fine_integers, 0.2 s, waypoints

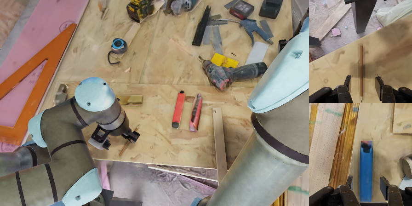R 671 -360 56, 0 0 -100, -18 98 0, 50. L 261 169 80, -1 3 -100, 32 95 2, 45. Camera 96 -67 781, 38 21 -90, 22 -97 -13
67074,-35974,5631,-2846,31282,-65,5034,26066,16879,7987,-5007,-30874,-363,4520

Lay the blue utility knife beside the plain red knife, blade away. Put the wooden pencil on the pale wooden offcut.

67054,-35871,2478,-3002,31273,-61,5015,26021,16769,4404,-4984,-30861,-377,4494
